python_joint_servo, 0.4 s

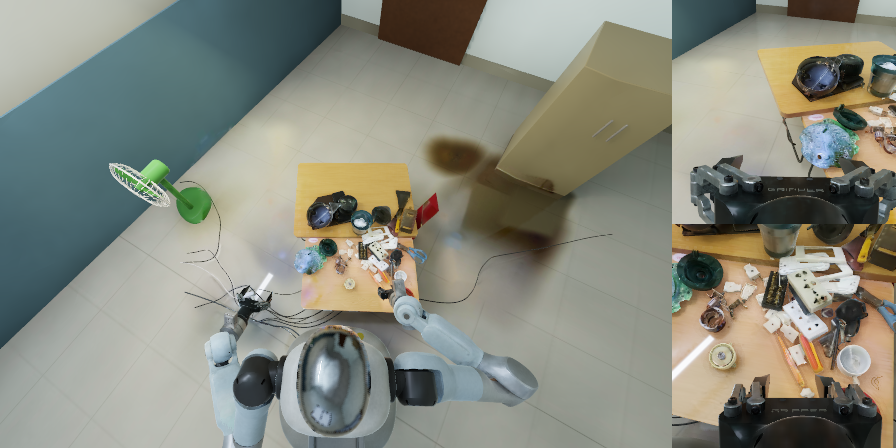R joints -66 24 7 141 103 -41 63, 323 -209 203, 44 11 -89, 20 -98 -2, 51. L joints 108 -79 -72 -135 -16 34 41, 300 331 250, 79 -21 -58, -25 -97 2, 104. Camera 76 -12 1432, 41 2 -91, 2 -100 -1
right.servo_j([-1.156, 0.423, 0.123, 2.453, 1.802, -0.717, 1.102])
right.gripper.move(0.051)
left.servo_j([1.881, -1.381, -1.259, -2.358, -0.287, 0.585, 0.714])
left.gripper.move(0.104)

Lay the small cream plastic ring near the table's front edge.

right.servo_j([-0.587, 0.673, -0.344, 2.268, 2.221, -0.719, 1.529])
right.gripper.move(0.050)
